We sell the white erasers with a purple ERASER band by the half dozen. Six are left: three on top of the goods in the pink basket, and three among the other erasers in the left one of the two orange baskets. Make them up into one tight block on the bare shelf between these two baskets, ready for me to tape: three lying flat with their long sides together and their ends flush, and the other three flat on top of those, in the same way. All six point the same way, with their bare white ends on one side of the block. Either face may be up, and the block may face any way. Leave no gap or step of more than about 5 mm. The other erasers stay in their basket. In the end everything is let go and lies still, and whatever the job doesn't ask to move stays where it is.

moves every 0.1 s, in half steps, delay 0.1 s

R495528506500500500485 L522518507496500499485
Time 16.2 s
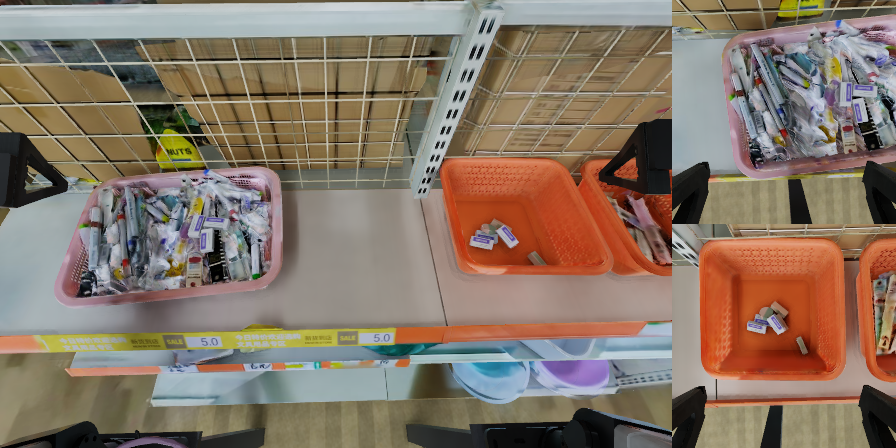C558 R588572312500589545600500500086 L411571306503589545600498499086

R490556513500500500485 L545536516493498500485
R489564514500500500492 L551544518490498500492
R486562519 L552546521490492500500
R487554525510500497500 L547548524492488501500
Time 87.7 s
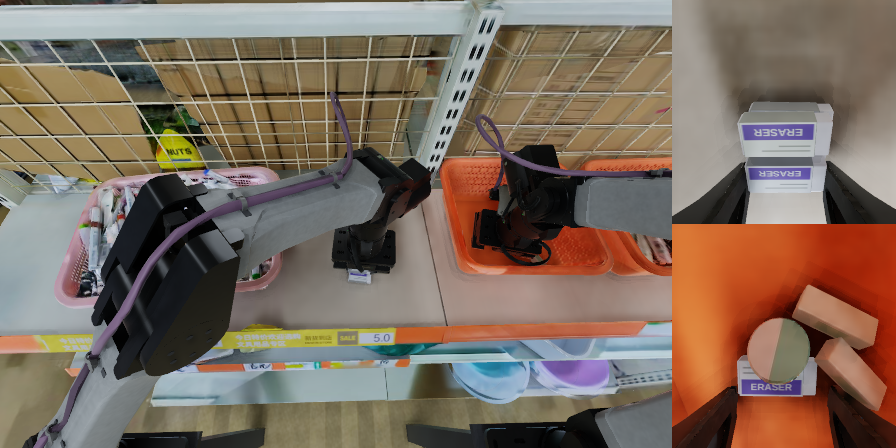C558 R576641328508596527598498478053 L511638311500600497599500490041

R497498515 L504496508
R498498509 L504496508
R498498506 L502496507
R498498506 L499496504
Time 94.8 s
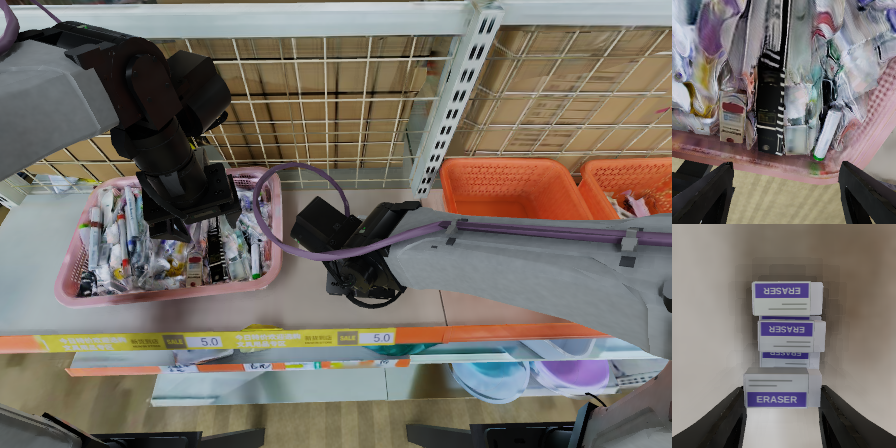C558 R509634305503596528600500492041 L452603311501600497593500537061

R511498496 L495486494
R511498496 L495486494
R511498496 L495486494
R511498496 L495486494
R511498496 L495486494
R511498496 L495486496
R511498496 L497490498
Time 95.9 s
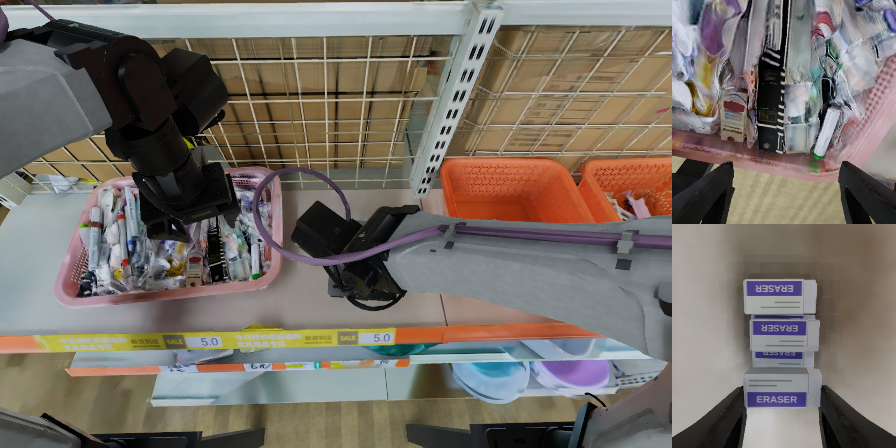C558 R510635305505596529600498491041 L452602311502600499593499537061

R500492500 L497492498
R500492500 L497492498
R500492500 L497494498
R500492500 L497498498
R500492500
R500492500
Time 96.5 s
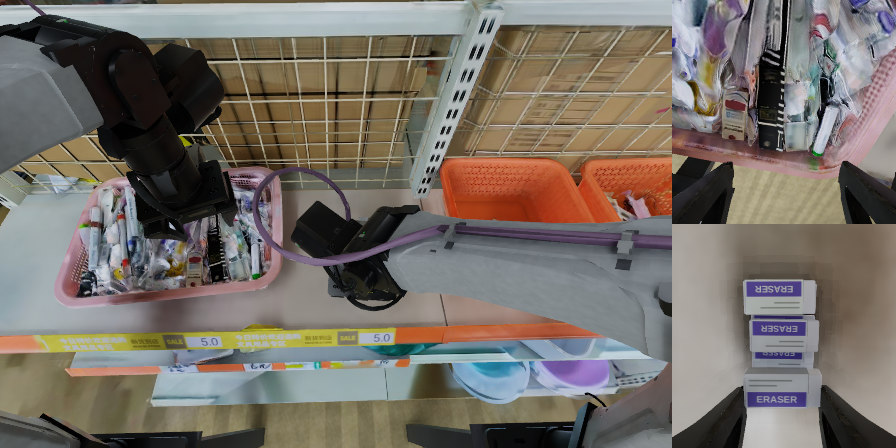C558 R510635305505596529600498492041 L452601310502600500593498537061

R500492500
R500494500
R500494500
R499494502
R498502503
R498508506
R497512508
R498518509
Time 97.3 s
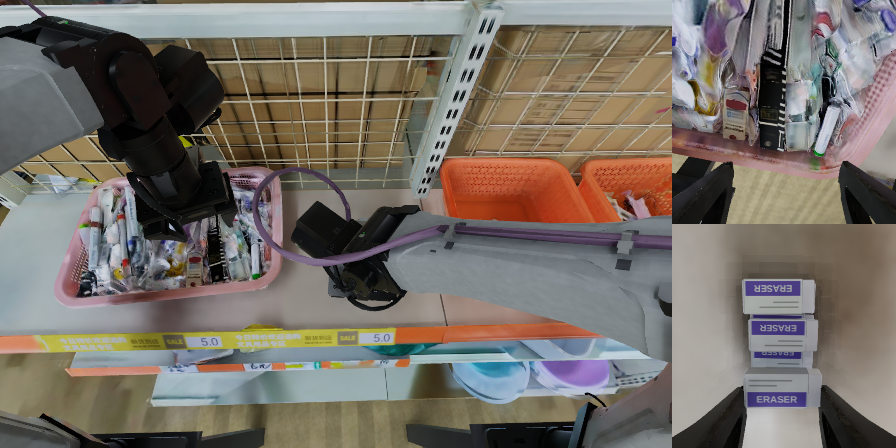C558 R510635305505596529600498492041 L452601310502600500593498537061

R500518507
R501518508
R503518512
R505522516
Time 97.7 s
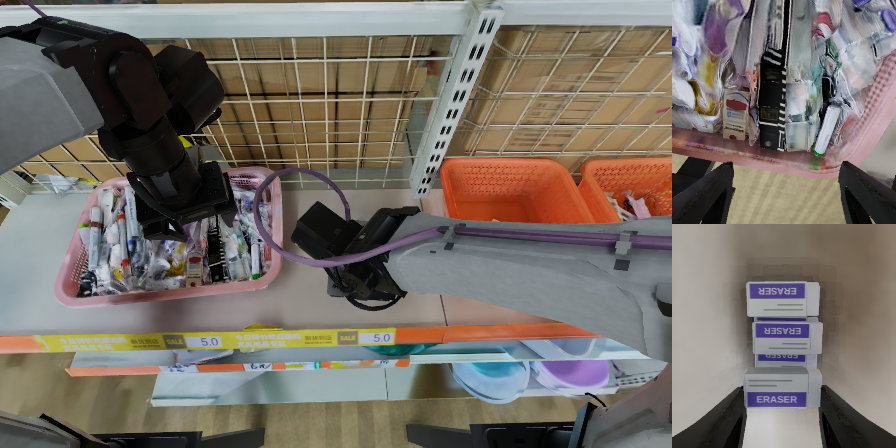C558 R510635305504595530600499491041 L452601310502600500593498537061

R502522514
R503522512
R503518510
R501516508
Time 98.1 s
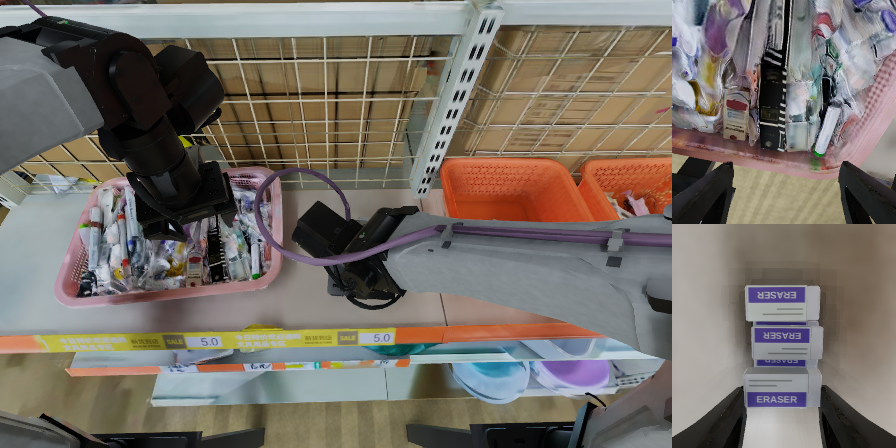C558 R510636306504595530600499491041 L452601310502600500593498537061

R501516508
R501516508
R501516508
R501516508
R502512507
R499506504
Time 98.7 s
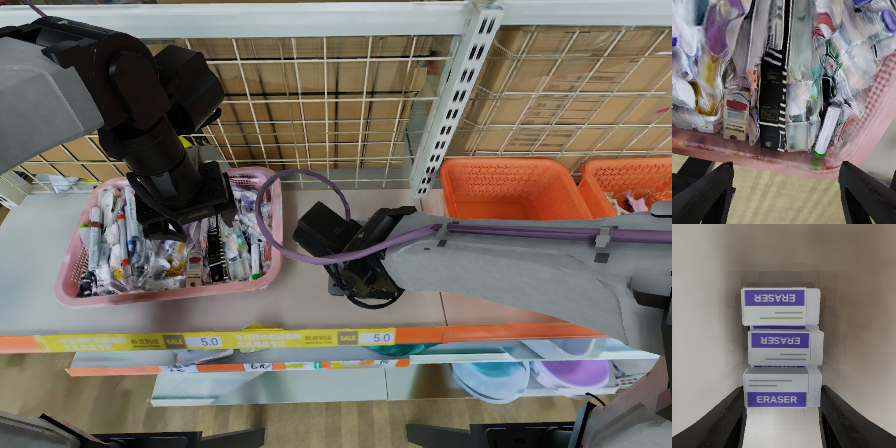C558 R511638306505596529600497492041 L452601310502600500593498537061

R498500503
R496500502
hold
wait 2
R497500500499500502521
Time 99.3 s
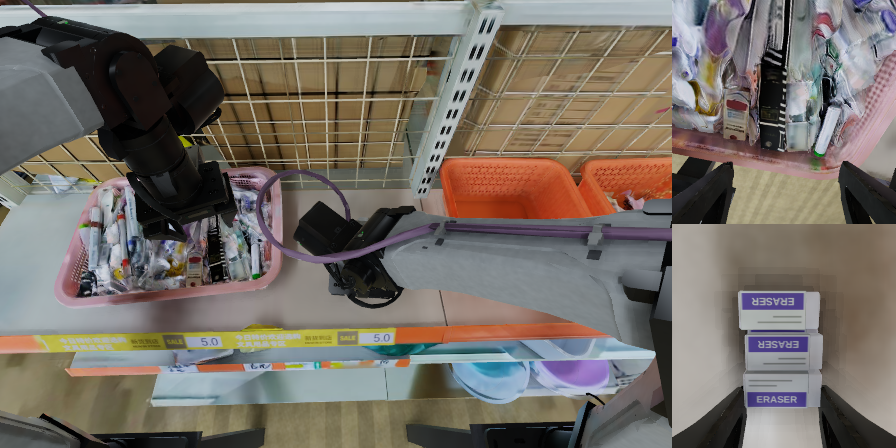C558 R511638307505596529600497492041 L452601310502600500593498537061

R497500500499500502521
R497500500499500502515
hold
hold
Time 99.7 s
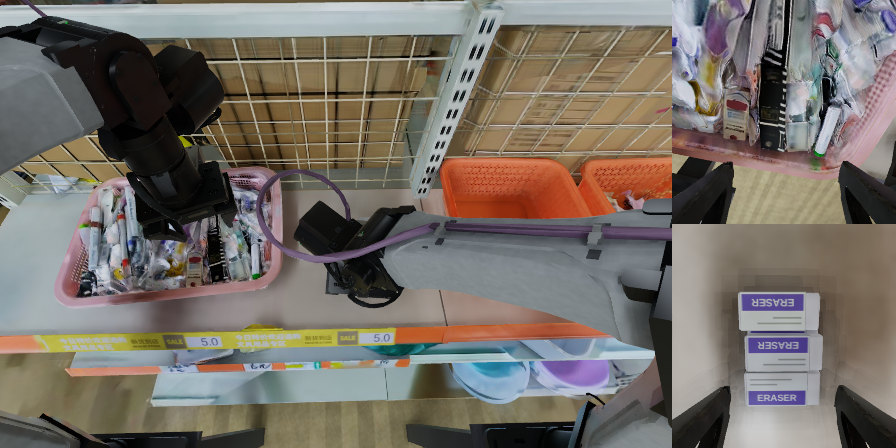C558 R510638307505596529600498492061 L452601310502600500593498537061

hold
R493474502502500507500
R489448504508500513500
R489418504509500512500
R488388506509500512500
R490386493506500509500
R498400476504500505500
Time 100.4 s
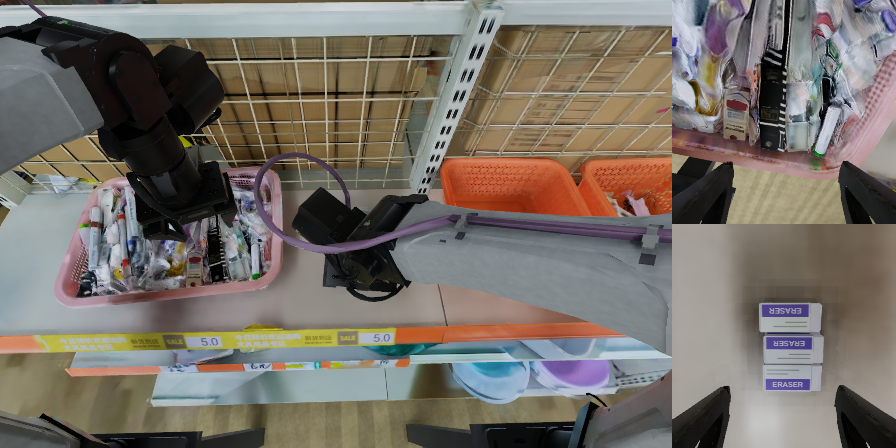C558 R508625309499594533600504492061 L452601310502600500593498537061

R508440469
R510466473
R506478482
R502478491
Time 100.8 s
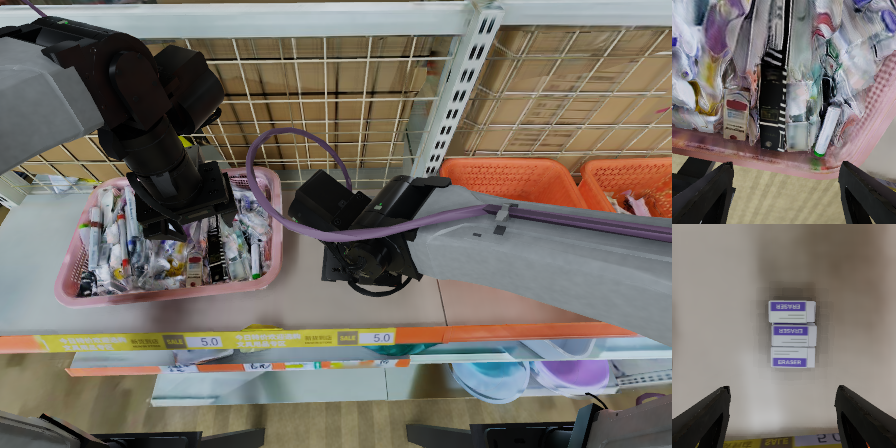C558 R509622306501595531600502492061 L452601310502600500593498537061

R499478494
R496476495
R496476495504502505500
R496476495504502505500
R495476496504502505500
R495476496504502505500
R496476495504502505500
R495476496504502505500
R495476496504502505500
R495476496504502505500
R495476496504502505500
R495476496504502505500
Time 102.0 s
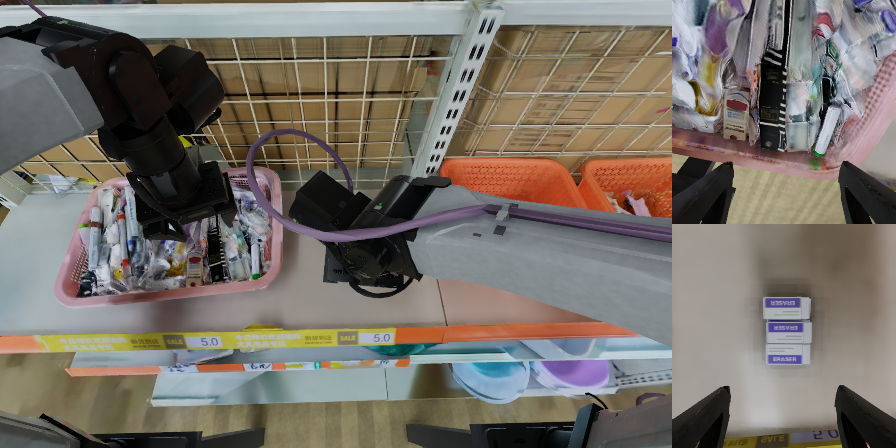C558 R510622306501595531600501492061 L452601310502600500593498537061

R495478496504502505500
R497482498
R498490499
hold
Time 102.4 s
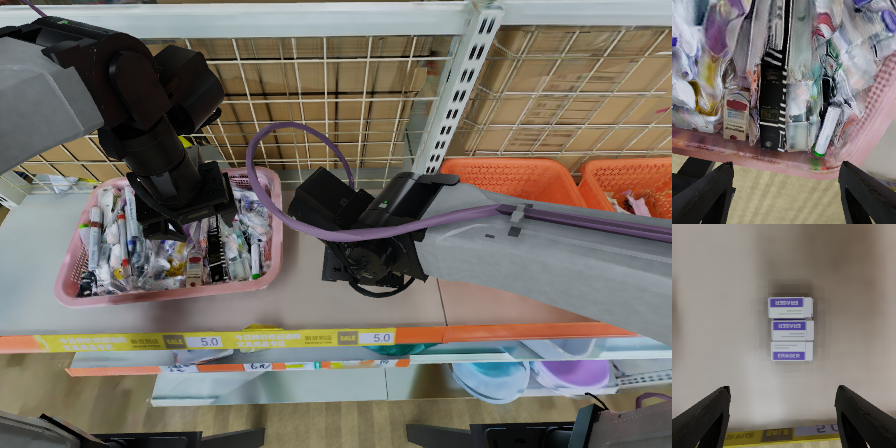C558 R509619305499595532600504491061 L452601310502600500593498537061

hold
hold
hold
hold
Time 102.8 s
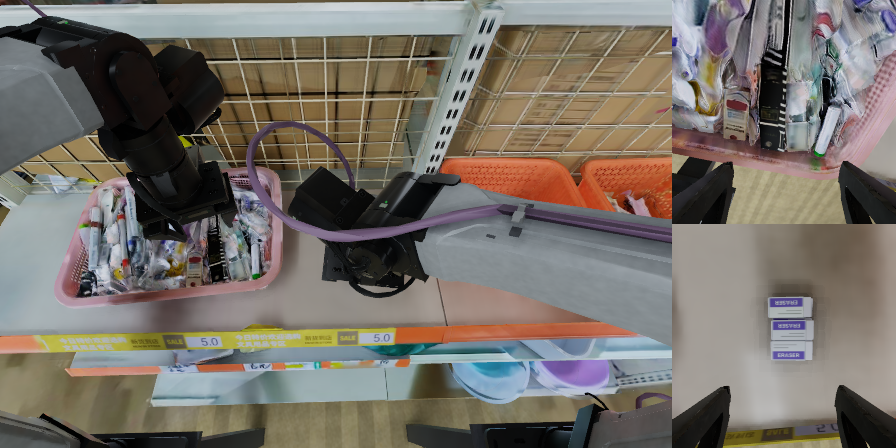C558 R509619305500595532599504491061 L452601310502600500593498537061

done
